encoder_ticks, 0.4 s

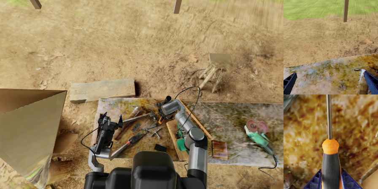R joints -73 -30 67 -45 -78 67 -30, 494 -146 22, 13 5 -99, -48 -87 -11, 29. L joints 12 11 1 -134 16 39 94, 439 225 205, 95 -13 -27, -14 -99 -1, 103. Camera 73 20 1327, 43 1 -91, 4 -100 1
1212,1708,2810,1533,1163,2806,1706,29,2184,2176,2054,527,2231,2494,3122,103

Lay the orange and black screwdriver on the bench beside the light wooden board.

1212,1708,2810,1535,1163,2806,1701,44,2184,2176,2054,527,2231,2494,3122,103
